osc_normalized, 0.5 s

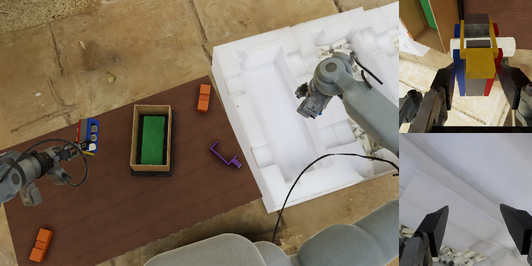R 456 -486 270, 15 -10 -98, 74 67 5, 58. L 503 235 348, 40 -56 -73, 30 83 -48, 44. Camera 98 -5 1447, 29 -9 -95, -29 -96 0

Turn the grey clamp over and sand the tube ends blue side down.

[0.004, 0.433, 0.077, 0.049, 0.003, 0.110, -0.13, -0.065, -0.295, 0.004, -0.279, 0.061, -0.038, 1.00]
